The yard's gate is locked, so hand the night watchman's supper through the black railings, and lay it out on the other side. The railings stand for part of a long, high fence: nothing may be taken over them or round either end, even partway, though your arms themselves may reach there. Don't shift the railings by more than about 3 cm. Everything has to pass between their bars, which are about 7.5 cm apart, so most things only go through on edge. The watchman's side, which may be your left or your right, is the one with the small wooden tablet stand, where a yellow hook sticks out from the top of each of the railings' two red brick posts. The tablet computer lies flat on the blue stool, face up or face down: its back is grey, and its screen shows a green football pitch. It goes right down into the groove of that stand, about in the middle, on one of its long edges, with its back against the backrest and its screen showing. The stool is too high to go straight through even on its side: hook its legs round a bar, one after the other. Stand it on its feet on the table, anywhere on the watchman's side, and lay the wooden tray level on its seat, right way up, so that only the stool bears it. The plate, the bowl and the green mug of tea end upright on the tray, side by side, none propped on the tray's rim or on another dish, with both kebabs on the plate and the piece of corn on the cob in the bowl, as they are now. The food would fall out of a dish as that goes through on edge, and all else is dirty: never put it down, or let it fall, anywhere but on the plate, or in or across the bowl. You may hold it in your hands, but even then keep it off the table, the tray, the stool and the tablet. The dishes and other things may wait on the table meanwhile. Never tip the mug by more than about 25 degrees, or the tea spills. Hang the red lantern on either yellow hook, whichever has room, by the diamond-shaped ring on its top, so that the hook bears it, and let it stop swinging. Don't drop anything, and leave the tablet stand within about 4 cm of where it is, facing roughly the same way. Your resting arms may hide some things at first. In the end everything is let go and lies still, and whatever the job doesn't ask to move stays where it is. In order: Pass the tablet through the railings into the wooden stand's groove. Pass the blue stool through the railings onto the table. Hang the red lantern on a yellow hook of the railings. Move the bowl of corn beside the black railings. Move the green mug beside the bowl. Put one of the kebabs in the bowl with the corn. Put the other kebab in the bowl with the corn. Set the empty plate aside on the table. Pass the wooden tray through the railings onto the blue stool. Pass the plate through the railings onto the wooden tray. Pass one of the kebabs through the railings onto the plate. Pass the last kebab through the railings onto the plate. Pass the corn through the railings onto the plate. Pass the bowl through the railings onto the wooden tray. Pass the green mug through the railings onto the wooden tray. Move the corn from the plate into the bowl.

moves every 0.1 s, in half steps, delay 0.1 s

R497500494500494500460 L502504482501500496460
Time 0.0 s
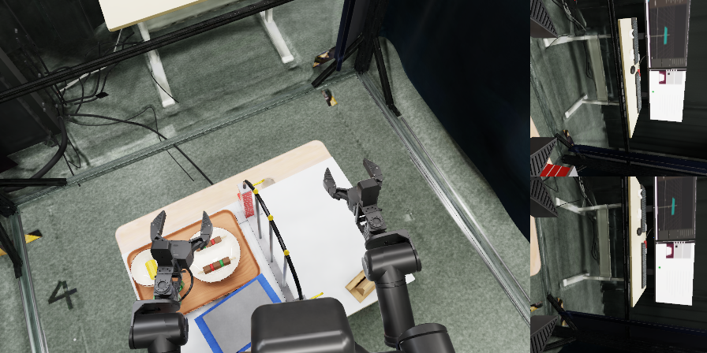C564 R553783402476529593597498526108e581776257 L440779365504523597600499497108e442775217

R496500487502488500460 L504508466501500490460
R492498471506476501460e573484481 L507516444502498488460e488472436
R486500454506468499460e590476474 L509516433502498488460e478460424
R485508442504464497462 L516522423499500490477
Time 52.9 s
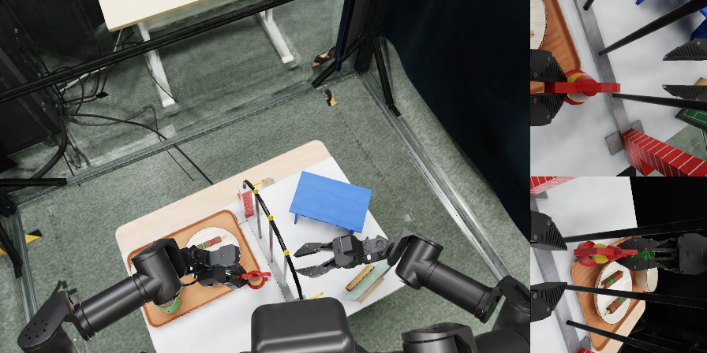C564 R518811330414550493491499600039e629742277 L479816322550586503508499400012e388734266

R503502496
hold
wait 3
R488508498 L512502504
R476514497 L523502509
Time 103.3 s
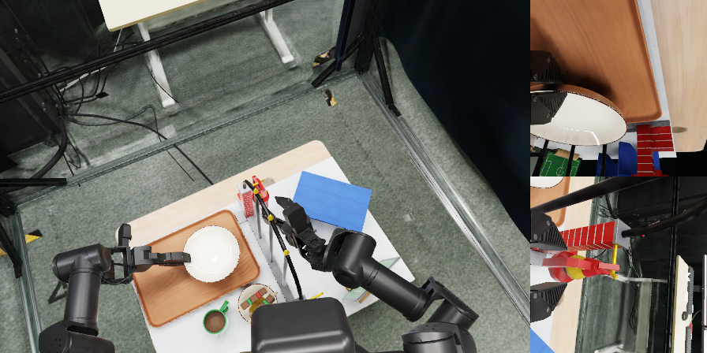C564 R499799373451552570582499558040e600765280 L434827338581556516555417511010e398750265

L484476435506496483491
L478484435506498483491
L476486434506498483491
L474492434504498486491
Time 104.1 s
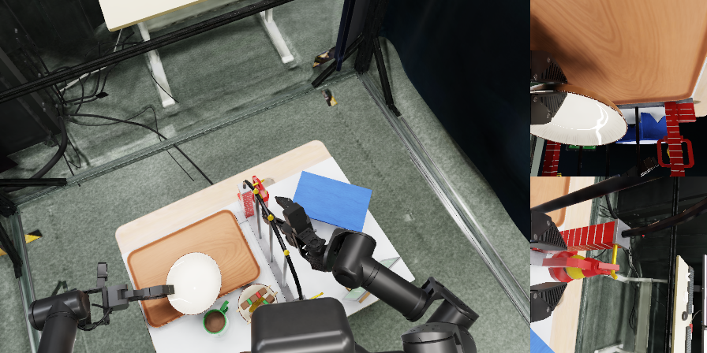C564 R499799373451552570582499558040e600765280 L425822313591536521536407506010e389745245

L468502435501506492491
L468502437501508494491
L468504437501508496491
L470504438500512500491
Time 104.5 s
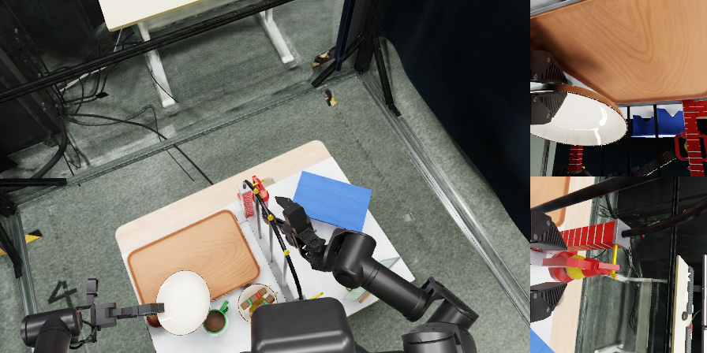C564 R499799373451552570582499558040e600765280 L419823300593532517532405503010e388743241

L470504436499516504491
L476502438499518506491
L480504439499520508491
L492504440499522510491
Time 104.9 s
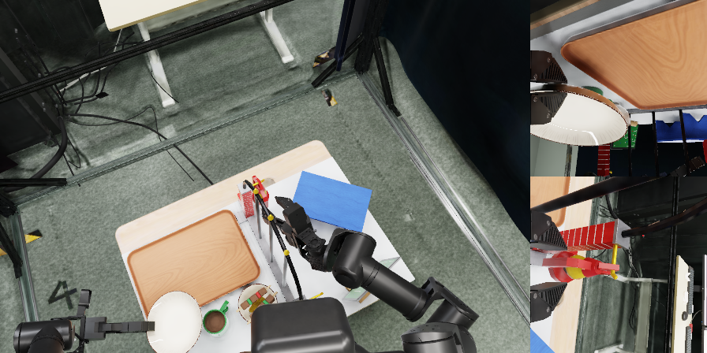C564 R499799373451552570582499558040e600765280 L413824287593536507536407500010e386739240

L497504445500524514491
L507504448500526516491
L514502451500528516491
L521500460502524516491
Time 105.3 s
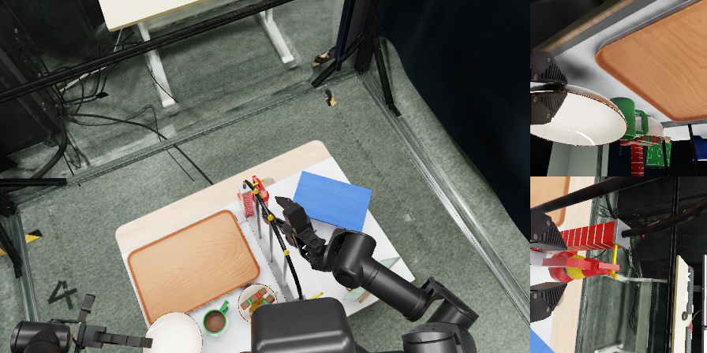C564 R499799373451552570582499558040e600765280 L413826276588546491546411493010e383732238

L522500471502520514491
L515498480499514506491
L516500486499512504491
L515502490501510506491
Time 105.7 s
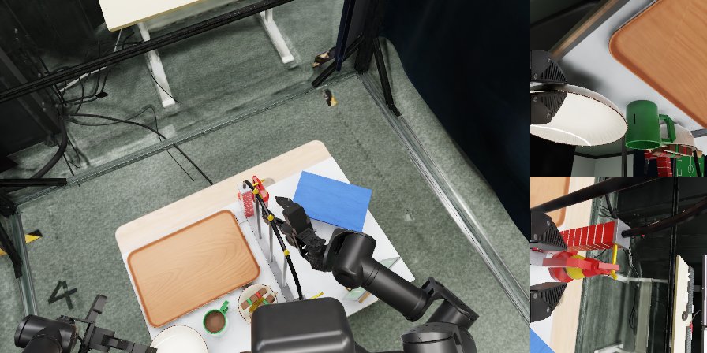C564 R499799373451552570582499558040e600765280 L416827271582554481553416487010e381725238

L515500490501508506491
L511502489501508504491
L511504491502508502491
L511504495500506502491
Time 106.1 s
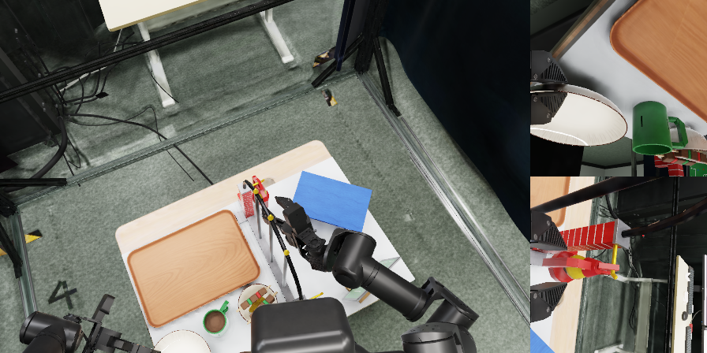C564 R499799373451552570582499558040e600765280 L418829269578558477556419483010e380723238

L508506497
L508508501
L506506501
hold
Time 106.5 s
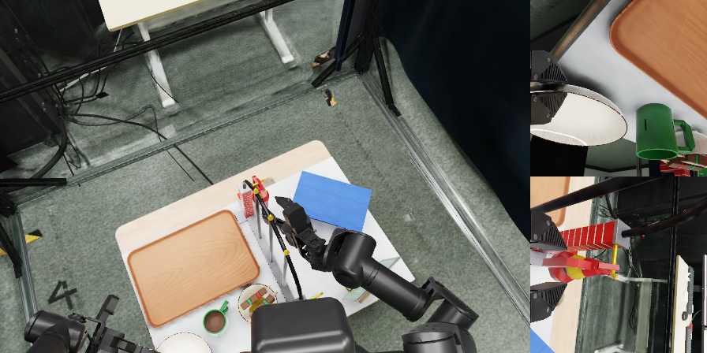C564 R499799373451552570582499558040e600765280 L419831268577559475556419482010e380725238

L502496502
L502496502
L502496502
L502496502
L502496500
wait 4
L500508502500502502491
L498518502499502504491
L501524506499500504491
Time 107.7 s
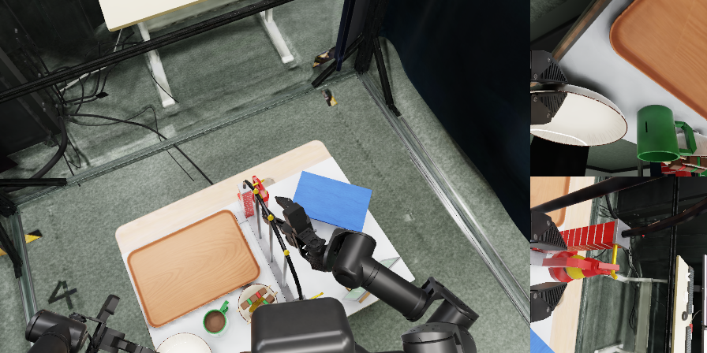C564 R499799373451552570582499558040e600765280 L419832269576560474557420481010e381726238

L499524504499500504491
L501514504500498502515
L501504504500498500515
L499502504500500500513
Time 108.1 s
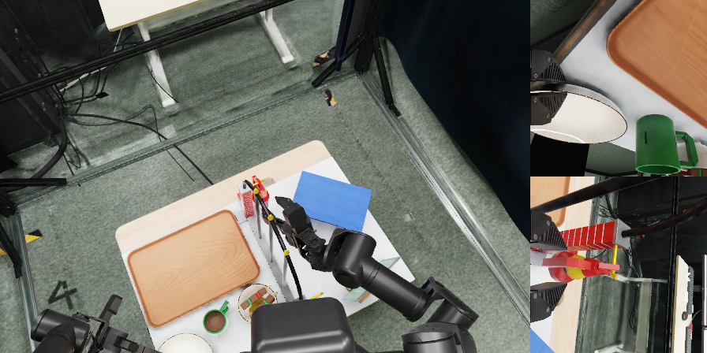C564 R499799373451552570582499558040e600765280 L419835269575561474558421482015e382729238

L498502502500500502505
L485492506
L471480508
L460474525502502502500
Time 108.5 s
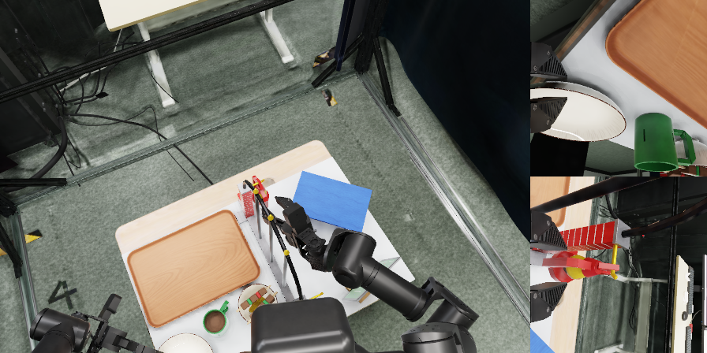C564 R499799373451552570582499558040e600765280 L418833269575560474558420483023e382729238

L461472539504502503500
L480482560505502505500
L499494570503504504500
L514500580506504501500
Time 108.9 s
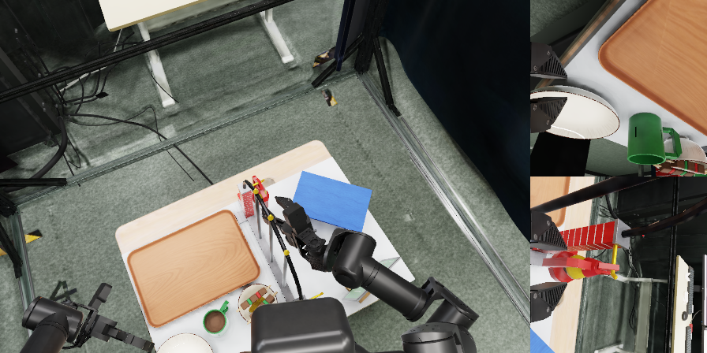C564 R499799373451552570582499558040e600765280 L412829277573562472559422481023e382729241

L514502580506504501500
L512500580506504503500
L514500580507506505500
L514500578507508507500
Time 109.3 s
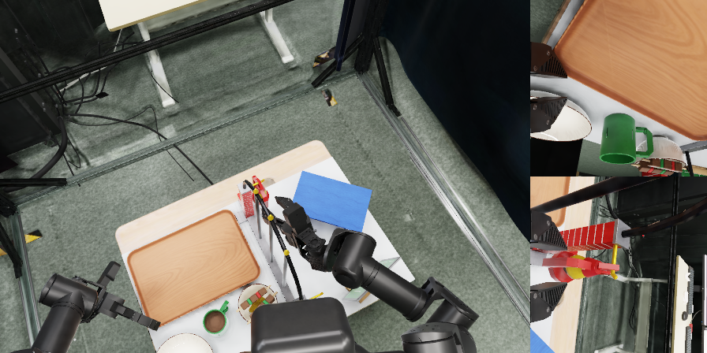C564 R499799373451552570582499558040e600765280 L415829292572564472559423476023e386738248

L514500576507508505500
L514500578509510505500
L510500578509510509500
L510498578509512509500
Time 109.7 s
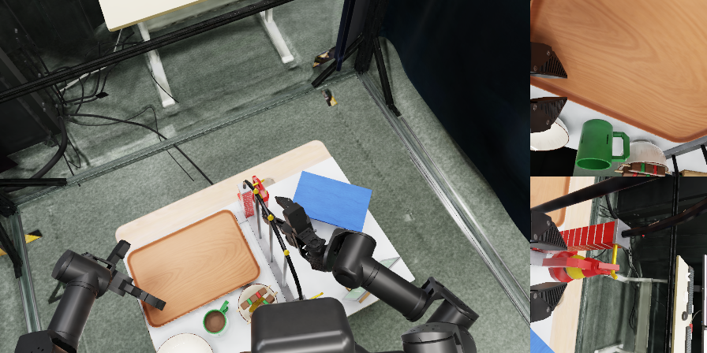C564 R499799373451552570582499558040e600765280 L417829306567568470560427468023e390743258

L510496576511514509500
L510496576513516512500
L508496576512516514500
L508494576512518514500e522484561
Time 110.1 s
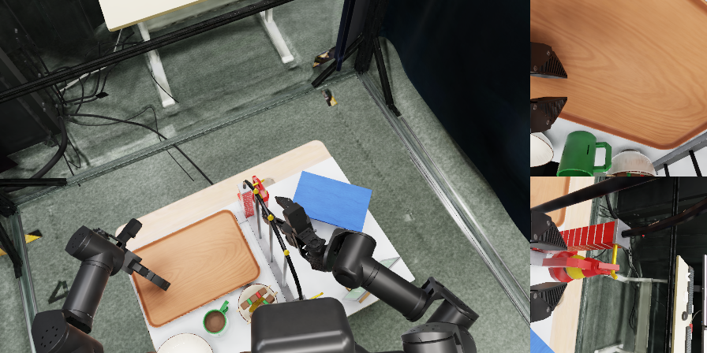C564 R499799373451552570582499558040e600765280 L419828321558575469562434457023e395744269

L506494575514518514500e520480559
L500492577516520518500
L504492575516522518500
L506492575518522518500
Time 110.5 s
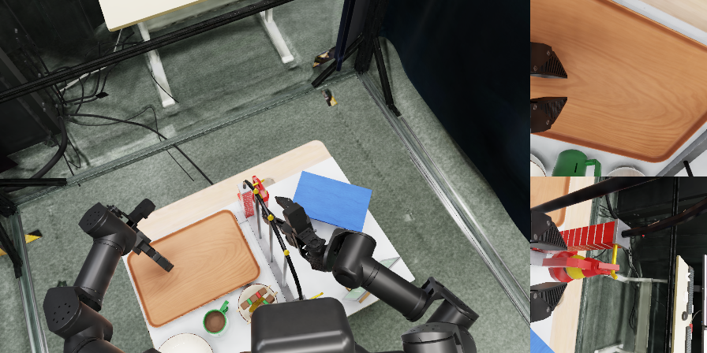C564 R499799373451552570582499558040e600765280 L420827335546583469561445443023e400742280

L505492573518522518500
L503490569518520518500
L504490565516520516500
L502492559516520516500
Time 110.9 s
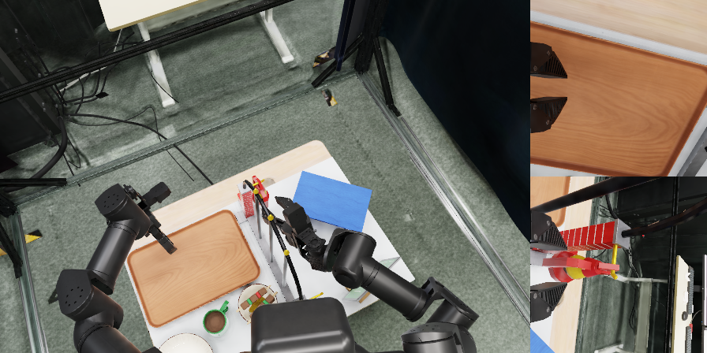C564 R499799373451552570582499558040e600765280 L421825349530591473557460428023e405740288

L503494555516518516500
L504496549514516514500e517482526
L504496545513514512500e515482524
L498496530507510509500
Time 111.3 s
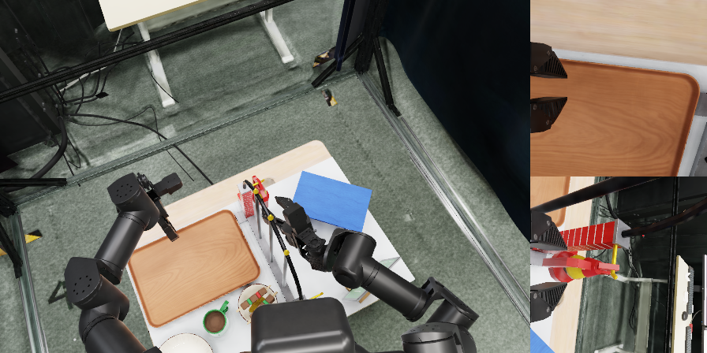C564 R499799373451552570582499558040e600765280 L422824359519596480551473418023e408738293

L501500524507508509500
L499502524507508509500
L503502523507508507500
L501502520505506505500
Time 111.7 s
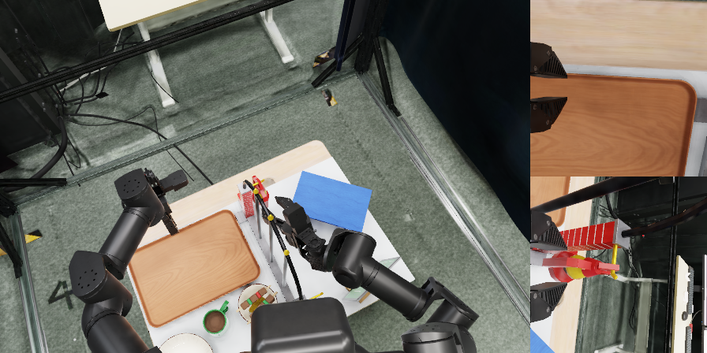C564 R499799373451552570582499558040e600765280 L422824363512598483547479414023e410736295

L502504518505506505500
L502504518505506507500
L502508514505504505500
L503512510505504505500
